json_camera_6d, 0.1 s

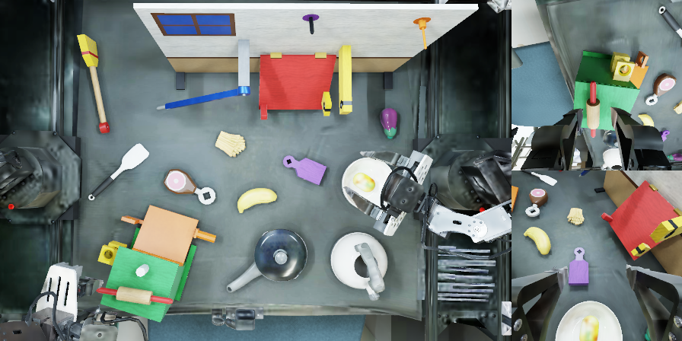R 192 4 706, -69 -41 60, 43 -89 -12, 64. L -277 219 651, 23 5 97, 15 -99 2, 36. Camera 868, 2 -2 -100
{"right": {"position": [0.192, 0.004, 0.706], "rotation": [-0.580, -0.177, -0.795, 0.431, -0.895, -0.116], "gripper": 0.064}, "left": {"position": [-0.277, 0.219, 0.651], "rotation": [-0.961, -0.141, 0.238, 0.150, -0.989, 0.018], "gripper": 0.036}}

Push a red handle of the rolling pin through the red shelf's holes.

{"right": {"position": [0.192, 0.004, 0.706], "rotation": [-0.580, -0.177, -0.795, 0.431, -0.895, -0.115], "gripper": 0.064}, "left": {"position": [-0.279, 0.223, 0.648], "rotation": [-0.958, -0.147, 0.245, 0.157, -0.987, 0.021], "gripper": 0.036}}
